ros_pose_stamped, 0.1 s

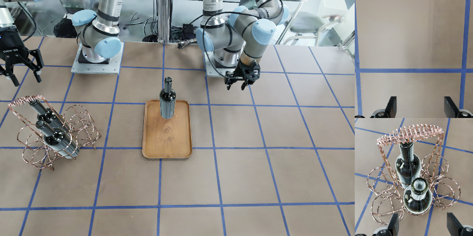R 425 -452 286, 50 14 -85, 29 -96 1, 65. L 295 342 121, 0 0 -100, 1 -100 0, 64. Camera 872 11 825, -50 6 -86, 2 100 6
right_pose: {position: {x: 0.4252, y: -0.4523, z: 0.2858}, orientation: {x: -0.952, y: -0.141, z: -0.269, w: 0.035}}
right_gripper: {position: 0.0646}
left_pose: {position: {x: 0.2950, y: 0.3416, z: 0.1205}, orientation: {x: -1.000, y: -0.004, z: 0.000, w: 0.002}}
left_gripper: {position: 0.0640}

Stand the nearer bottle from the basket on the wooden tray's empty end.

right_pose: {position: {x: 0.4337, y: -0.4498, z: 0.2779}, orientation: {x: -0.952, y: -0.141, z: -0.270, w: 0.035}}
right_gripper: {position: 0.0563}
left_pose: {position: {x: 0.2950, y: 0.3415, z: 0.1205}, orientation: {x: -1.000, y: -0.004, z: 0.000, w: 0.002}}
left_gripper: {position: 0.0642}
